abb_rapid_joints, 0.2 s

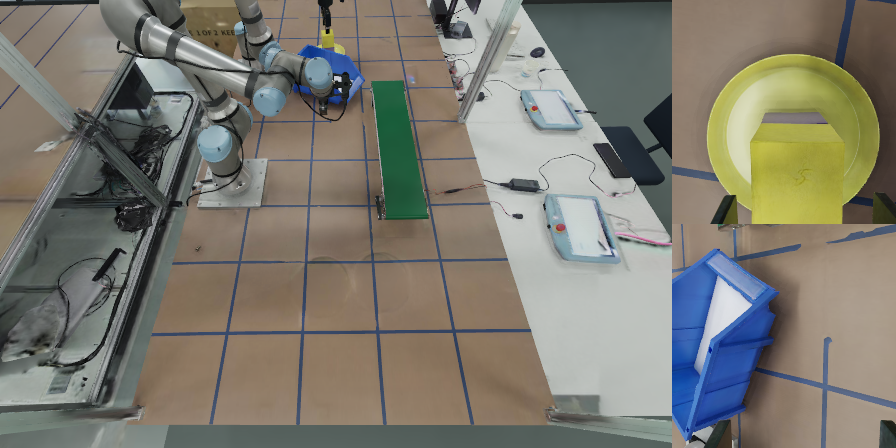R joints 78 -105 126 -101 -49 -17, 377 -141 240, 0 67 -75, -1 -75 -67, 87. L joints -50 -80 -128 -61 90 32, 372 512 154, 0 0 -100, 18 -98 0, 82. Camera 433 -1118 967, -1 50 -87, 100 0 -2
T_ROB_R: MoveAbsJ [77.5,-105.0,125.8,-100.7,-49.3,-17.4], vmax, fine, tool0;
T_ROB_R: g_MoveTo 87.1;
T_ROB_L: MoveAbsJ [-49.5,-80.5,-127.7,-61.4,89.8,31.6], vmax, fine, tool0;
T_ROB_L: g_MoveTo 82.0;

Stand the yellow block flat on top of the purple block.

T_ROB_R: g_MoveTo 87.5;
T_ROB_L: MoveAbsJ [-49.1,-77.8,-126.3,-65.4,89.8,32.1], vmax, fine, tool0;
